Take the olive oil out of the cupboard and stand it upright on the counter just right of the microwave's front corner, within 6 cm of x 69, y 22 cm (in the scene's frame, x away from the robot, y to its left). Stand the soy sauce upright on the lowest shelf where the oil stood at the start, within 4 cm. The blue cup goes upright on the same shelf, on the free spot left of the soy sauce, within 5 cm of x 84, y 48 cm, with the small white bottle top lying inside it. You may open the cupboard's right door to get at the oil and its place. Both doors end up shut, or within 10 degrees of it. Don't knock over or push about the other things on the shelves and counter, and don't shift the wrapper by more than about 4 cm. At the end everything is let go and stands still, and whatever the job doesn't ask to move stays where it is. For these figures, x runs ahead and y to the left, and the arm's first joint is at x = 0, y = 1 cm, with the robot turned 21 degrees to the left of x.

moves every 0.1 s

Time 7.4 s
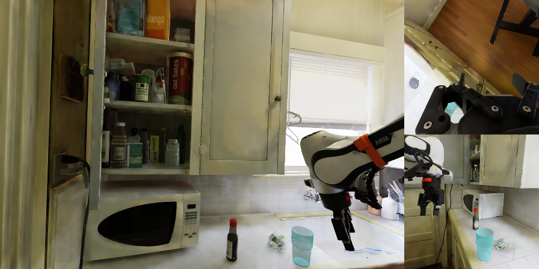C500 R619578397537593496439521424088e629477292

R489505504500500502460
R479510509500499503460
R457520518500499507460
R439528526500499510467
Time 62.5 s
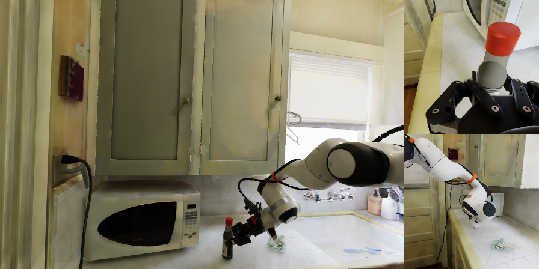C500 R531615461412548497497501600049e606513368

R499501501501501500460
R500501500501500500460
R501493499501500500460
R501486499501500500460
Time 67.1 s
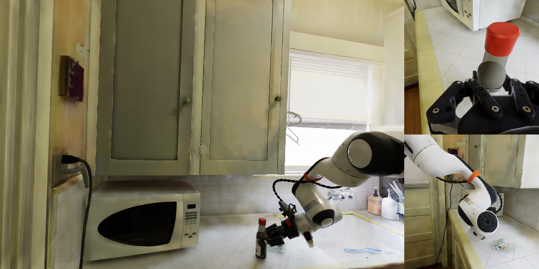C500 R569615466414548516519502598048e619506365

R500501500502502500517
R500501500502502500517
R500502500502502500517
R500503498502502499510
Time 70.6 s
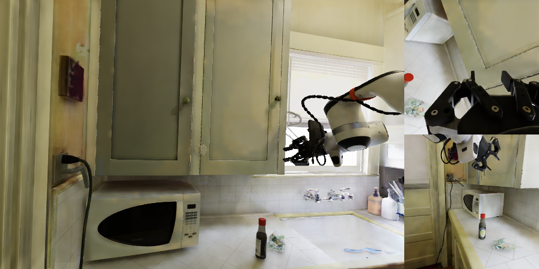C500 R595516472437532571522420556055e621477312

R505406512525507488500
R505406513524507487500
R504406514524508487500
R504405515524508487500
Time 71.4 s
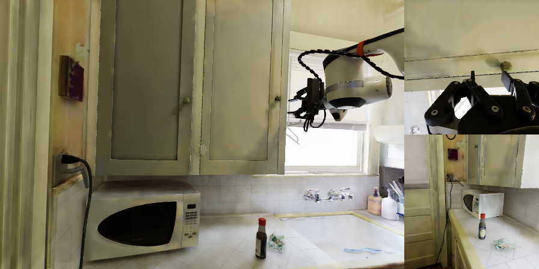C500 R599462473456506590505401509055e620476305

R501448518513505493500
R499470519508503495500
R498484519505501497500
R498492517503500498500
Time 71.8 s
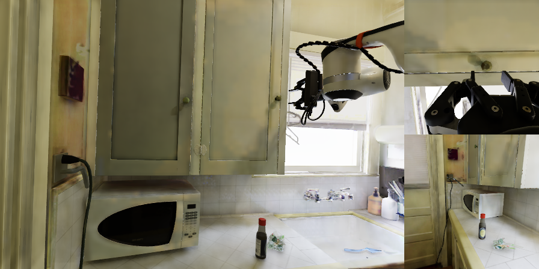C500 R599453474459501591501400502055e620476307

R499494516
R499493514
R499493513
R499493511
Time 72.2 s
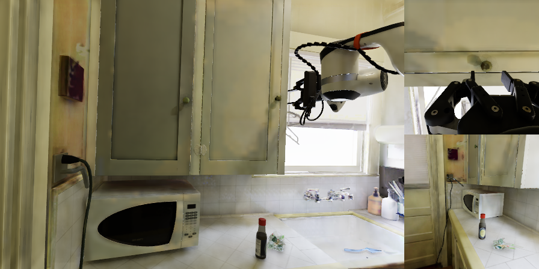C500 R599453476459500591501400501055e619477309

R499495508
R499497504
R500498501
hold
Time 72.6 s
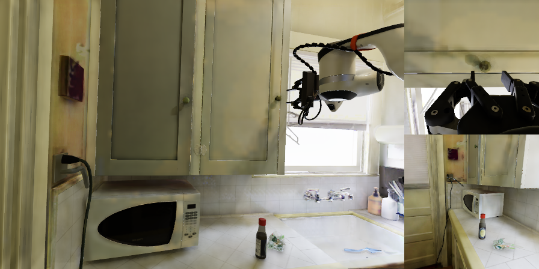C500 R599452479459500591500400500055e619477311

R500500497
R500501497
R500501497
R500501497
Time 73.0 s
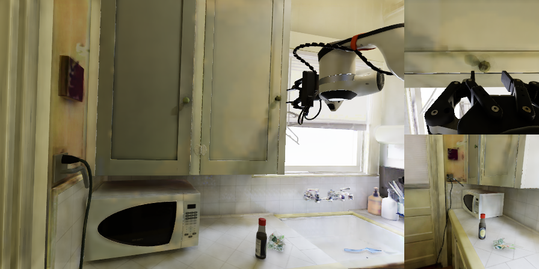C500 R599452479459499591501400499055e619477311

R500501497
R500501497
R500501497
R500501497
R500502498
R500502498
R500503498
R499502498
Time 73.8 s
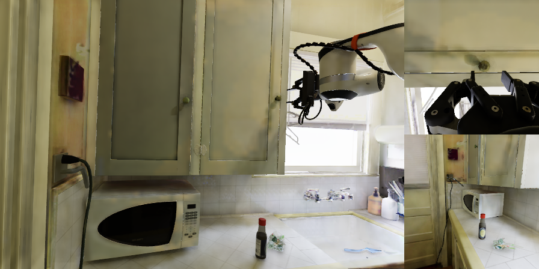C500 R599452478459499591501400500055e619477311

R499502499
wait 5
R499498509
R498497517
R494497529
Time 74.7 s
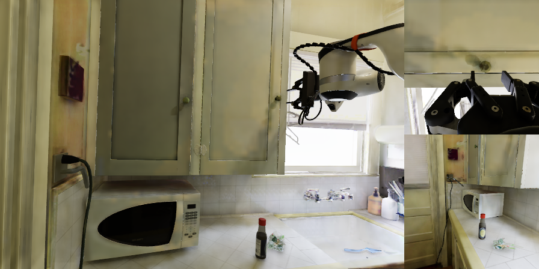C500 R599452478459500591500400500055e619477312

R490496539
R488496543
R489496543
R492494537
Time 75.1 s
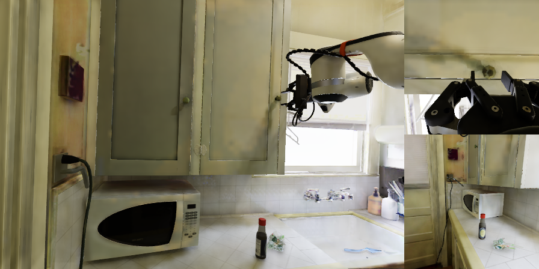C500 R595453486458500591499400500055e618478319

R494493531
R497492523
R499492517
R501493513
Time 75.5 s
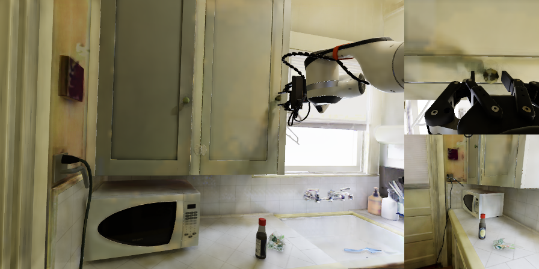C500 R593453491457500591499400500055e617479324

R502494510
R502496509499502501460
R501498507499502501460
R501499504500501501460
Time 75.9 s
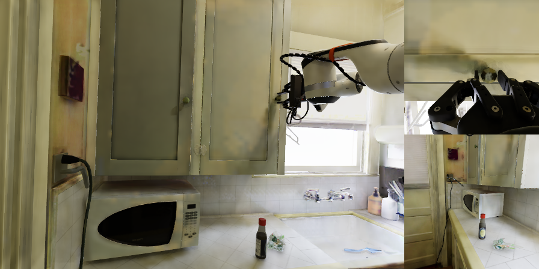C500 R594451493459500591500400500037e617480326

R500500502500500500460
R500500499500500500468
R501500499500500500470
R502500489500499500470
R503500479500499500469
R503500459
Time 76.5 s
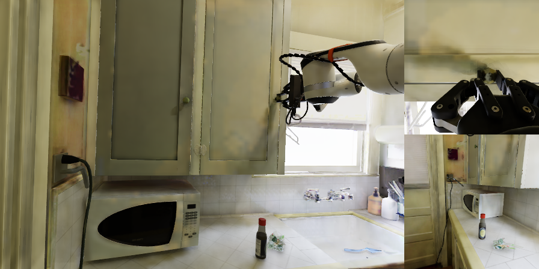C500 R594451493459500591500400500031e617480325

R503500439500497500490
R501500422500496500490
R498500410500495500490
R493500404501495499490
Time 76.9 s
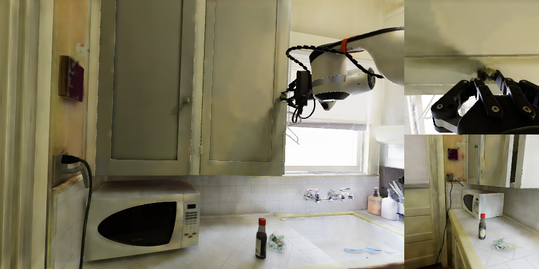C500 R595451479459501591501400501031e619477313

R489500401501494499490
R483500401502494499490
R478500402502493499490
R473500405502493499490
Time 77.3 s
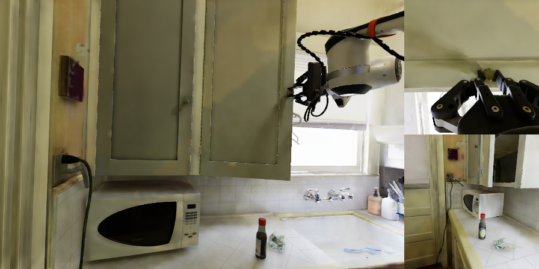C500 R592451458456501590500400501031e621477292

R469500408502493500490
R466500413501494500490
R463500417501494500490
R461500423501494500490
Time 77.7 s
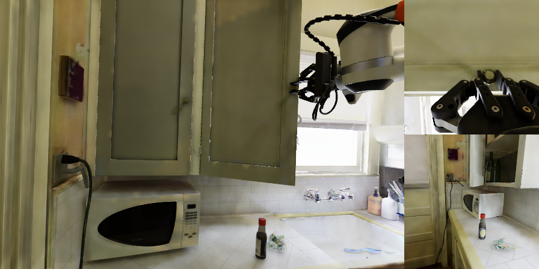C500 R585451438454501589500400501031e623481275

R459500427501494500490
R458500432501494500490
R457500437500494500490
R457500442500494500490
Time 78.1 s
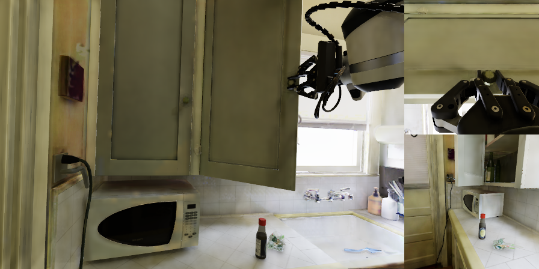C500 R575451422451500587500400500031e623487262

R458500447500495500490
R459500452500495500490
R460500456500496500490
R462499461500496500490
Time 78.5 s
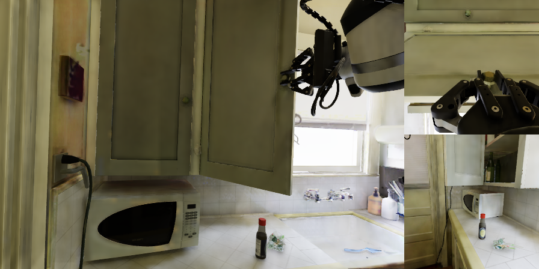C500 R564451409447500585500400500031e621492254

R464499464500497500490
R465499468
R467499471500498500490
R470499475
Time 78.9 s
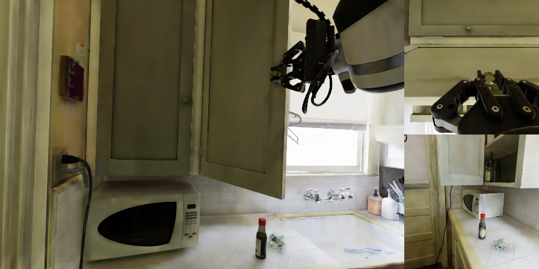C500 R552451400445500583500400500031e619495250

R473499478500498500490
R480499483
R486499487
R494499492
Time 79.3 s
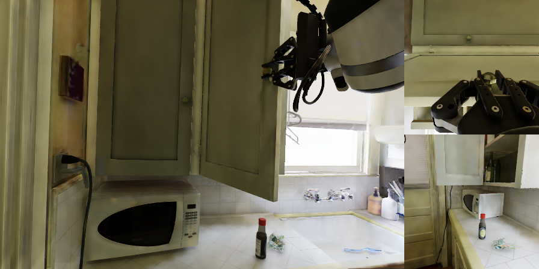C500 R545452396443500582500400500031e617497248

R499499495
R503499496
R504499497
R504499497
R504499497
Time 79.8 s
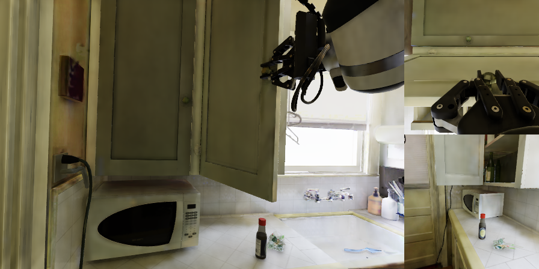C500 R544452395443500582500400500031e617497248

R504499497
R504499497
R504499497
R504499497
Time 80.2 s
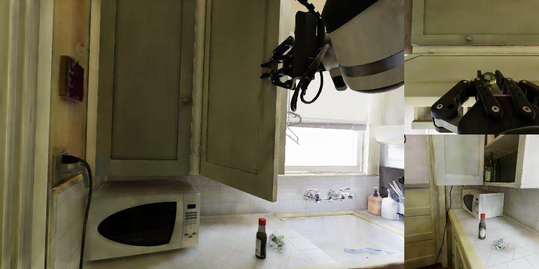C500 R544452395444501583500400501031e616497247

R503499497
R503499496
R502499496
R502499496
R502499496501500500523
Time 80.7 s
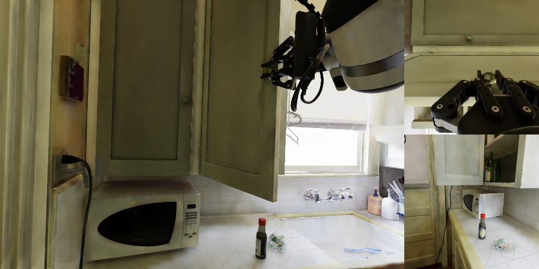C500 R545452395444501583500400501031e615498247

R502499496501500500523
R502499496501500500523
R501503498500499500515
R506508494499499499507
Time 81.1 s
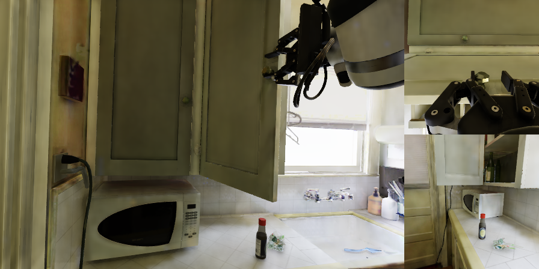C500 R545449393444498583501400498054e616500245

R511511489
R515511481
R516510474
R519512475496499499492
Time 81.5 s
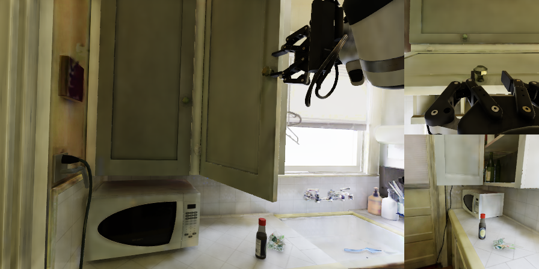C500 R550449388445498583501400499053e616503242

R522514480495499500492
R530519493490499502494
R537523504486499504500
R540527522481499506500
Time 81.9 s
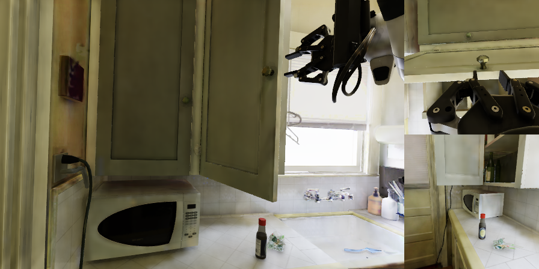C500 R559451385444503583505400507047e618508237

R539530535477499508500
R530531547475498509500
R521531556475496510500
R506531568474493512500
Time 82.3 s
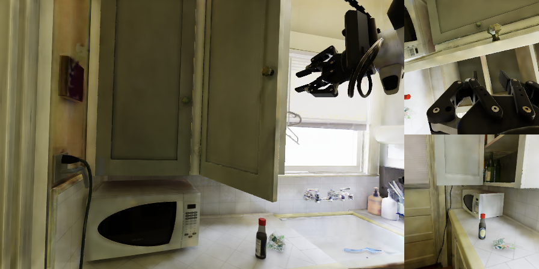C500 R570460396442516580515406530047e618503242

R494531579473491515500
R481531587472488517500
R470530591472486520500
R462529592473485521500
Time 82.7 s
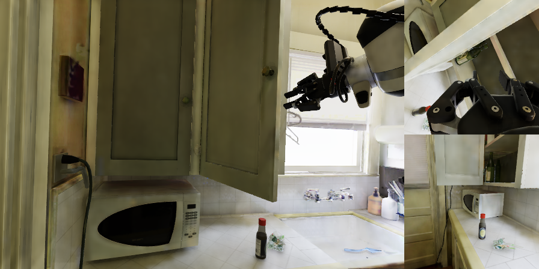C500 R568471417433527569525421556047e620488260

R457528591474485522500
R455529590476484524500
R454529588478484525500
R454531587480484528500
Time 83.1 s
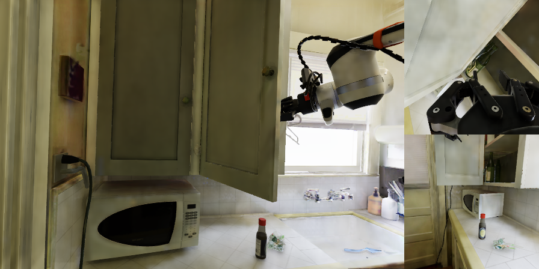C500 R559480439418525552533446577047e622478288

R454532586483484529500
R453534585485484532500
R453536584488484533500
R454539583490485535500
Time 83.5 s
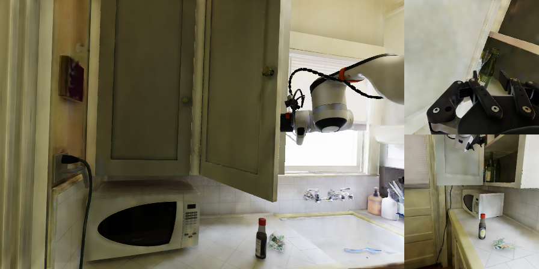C500 R548488460407503536534474590047e619478317

R454541582491485536500
R457541576493487535500
R459540571494488533500
R466533557497491527500
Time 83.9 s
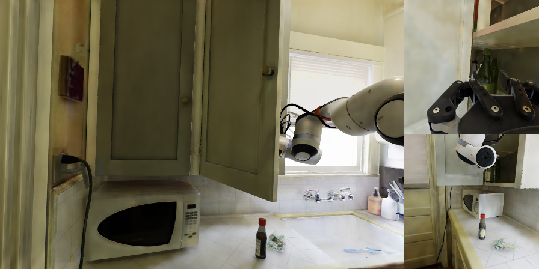C500 R539498479407473526528496596047e614489344

R471525544499493521500
R479516529500496513500
R485508517501498507500
R489505510501499504500
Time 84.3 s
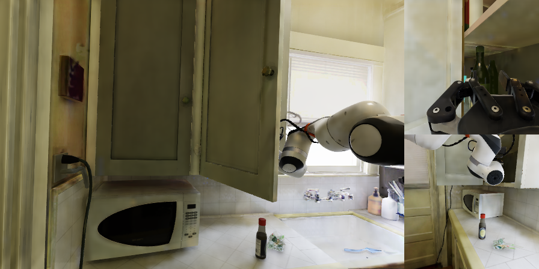C500 R535502487411461523525500597047e612498357

R490504505
R490507504
R489510504
R490511504
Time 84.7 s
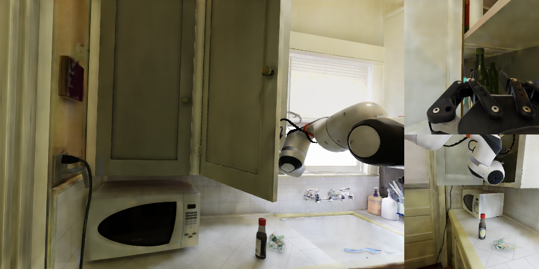C500 R534502487411460522524500597047e611499357

R493509503
R496505502
hold
hold
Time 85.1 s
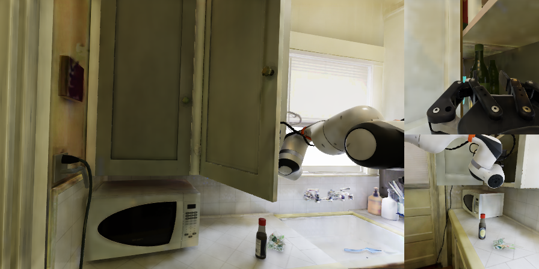C500 R532504488411459522524502597047e611501359

R500498498
hold
hold
hold
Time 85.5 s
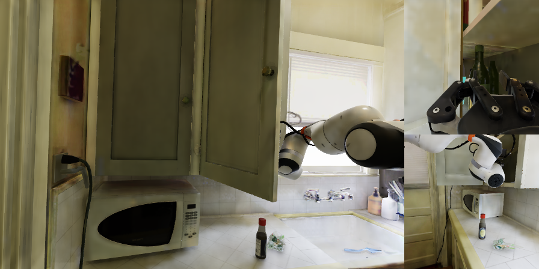C500 R532503488411459522524500597047e611501359

hold
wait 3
R492496500
R484491501
R471484504500499500500
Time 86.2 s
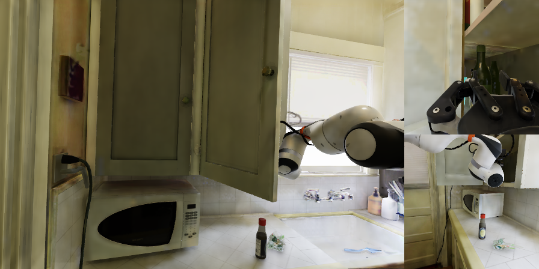C500 R530502487411459521523500597047e610501359

R462478509
R455476516
R453476521
R454479524497501501500
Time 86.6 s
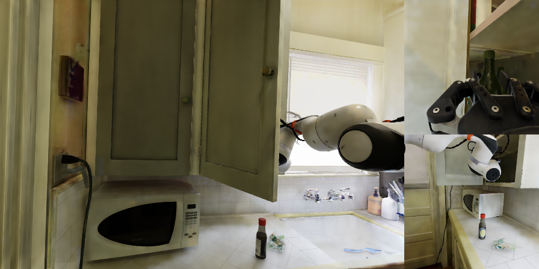C500 R517495487411459519522497597047e606503360

R457481525497501501500
R464484525497501501500
R469486525497501501500
R478489522497500501500
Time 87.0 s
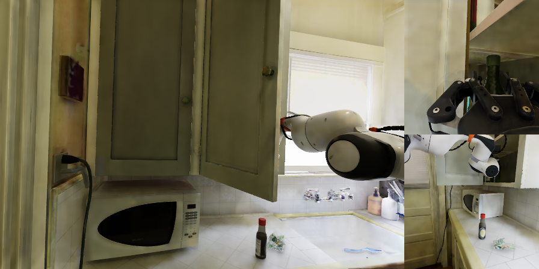C500 R506490489411459520523498597047e601508363

R483492520497500501500
R489495517497500500500
R492497514497501500500
R495499512497501499500
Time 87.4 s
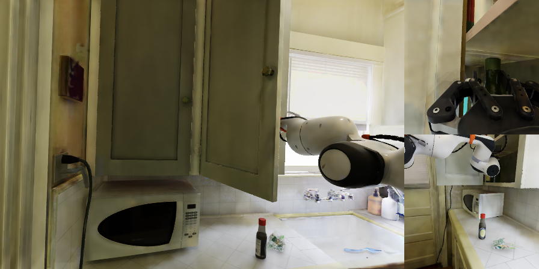C500 R503488492412458520523498597047e598513366

R496500510497500499500
R498501508497500499500
R501503508497500499500
R501503508497501499460
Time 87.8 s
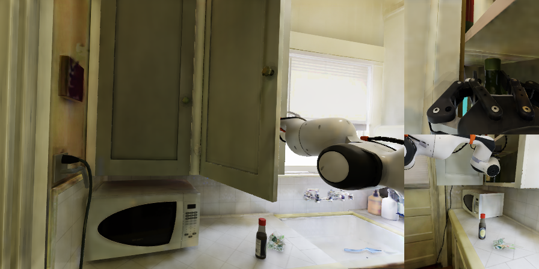C500 R502488492412457520522498597045e598514366

R501502507497501499460
R501502506498501499460
R500501505498500499467
R500502505498500499470
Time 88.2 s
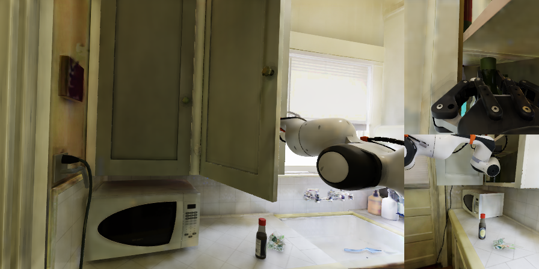C500 R502488493412458521523499597031e598514367

R500502504498500499470
R501495503499500500470
R501488502
R502485501
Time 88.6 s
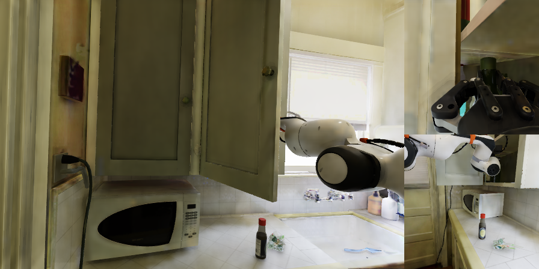C500 R502488494411459521523501597031e598515367

R502481500
R503482500
R503482499
R503482498
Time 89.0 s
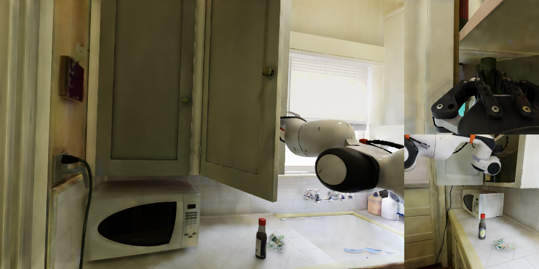C500 R502488495411461522523501597031e597516368

R503482497
R503482497
R502483497
R502486498
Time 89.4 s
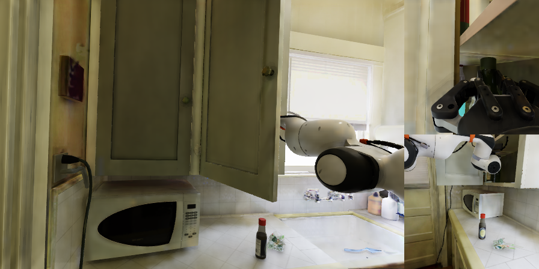C500 R502485494411460521523500597031e597516368

R502490498
R501495499
hold
hold
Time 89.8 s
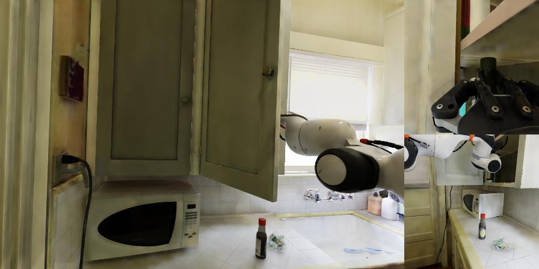C500 R502484494411459521523500597031e597516368

hold
hold
hold
hold
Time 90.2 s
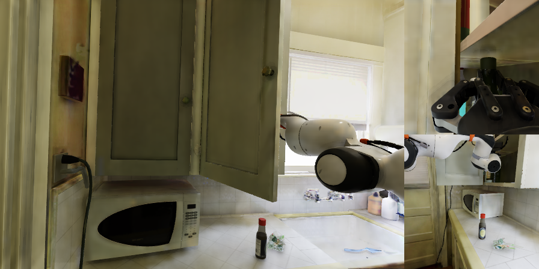C500 R502483494412458521523500597031e598516368

hold
R508502498
R516502496500501499490
R526502489
R533500480501502499490
R537497468
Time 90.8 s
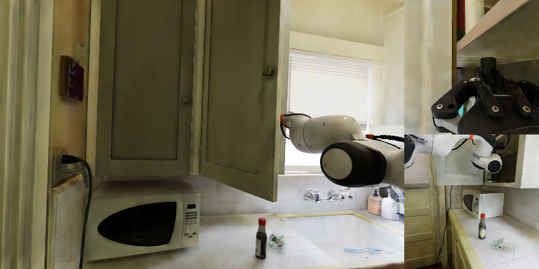C500 R509484495412459523525502597031e601511365

R539497459
R540498450
R542500445
R543504440501501499490
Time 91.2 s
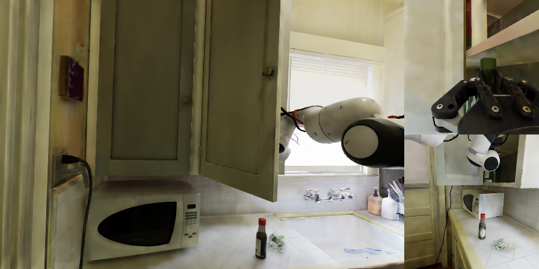C500 R519483486412459524525501597031e607499356

R544507437
R542517438501503500490
R539525440502503500490
R534541446502504501490
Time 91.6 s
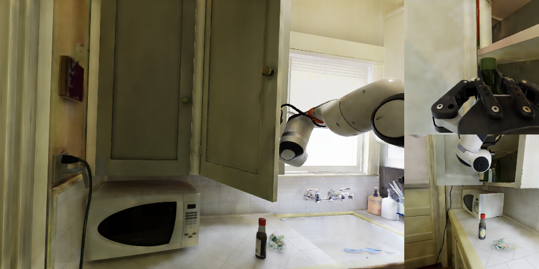C500 R530489474412460526528502596031e612488343

R530553451502505501490
R523565460502507501490
R518570467503507501490
R513571475503507502490
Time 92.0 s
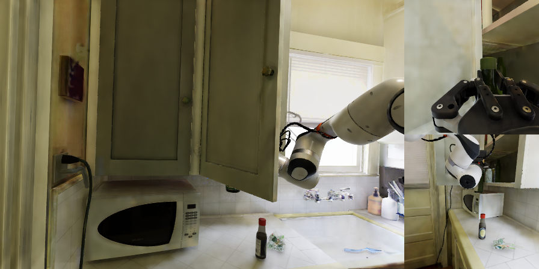C500 R535510465414462533535503594031e614485337

R509570480504507502490
R506569485504507502490
R502569489504507503490
R500567490504507503490
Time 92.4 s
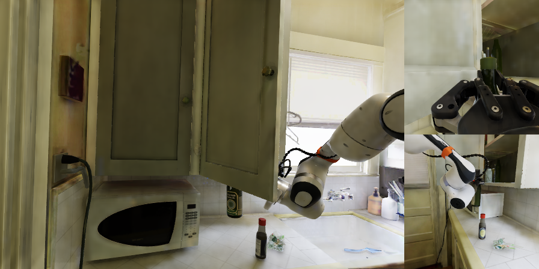C500 R536535461416463540542503591031e613487341

R498566491505507503490
R495561490505507503490
R492555489505507503490
R489550487505507503490
